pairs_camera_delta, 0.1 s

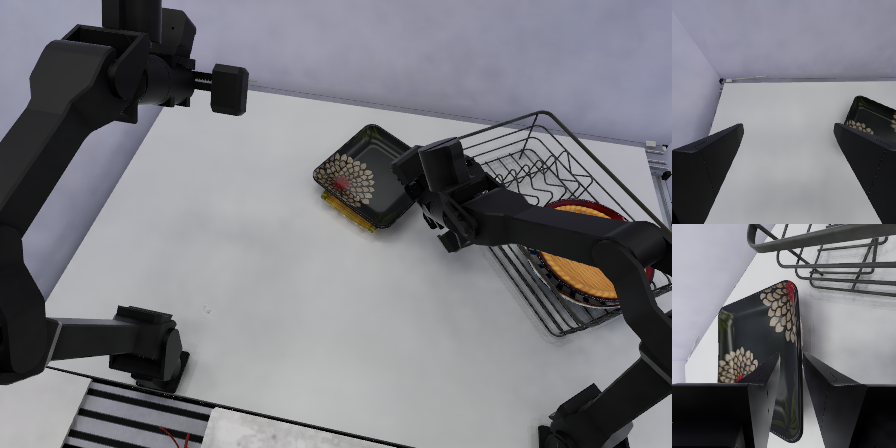R 157 -54 785, -10 -21 97, 58 78 23, 21. L -201 -208 644, 15 -27 95, 98 18 -10, 86. Camera 709, 1 -55 -84

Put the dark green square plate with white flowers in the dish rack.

R: position x=-3 y=+7 z=+14 grip=+1 | L: position x=+0 y=+0 z=+0
